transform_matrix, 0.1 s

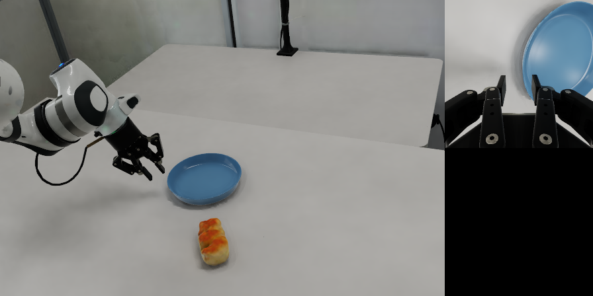R 641 77 70, 23 -30 -93, 57 -73 38, 36. Camera -12 -619 736, 67 49 -55, 51 -85 -13
matrix: 0.788 0.569 0.234 0.641 0.616 -0.729 -0.298 0.077 0.001 0.379 -0.925 0.070; gripper: 0.036

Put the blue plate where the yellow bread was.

matrix: 0.797 0.553 0.242 0.652 0.603 -0.730 -0.322 0.078 -0.001 0.403 -0.915 0.067
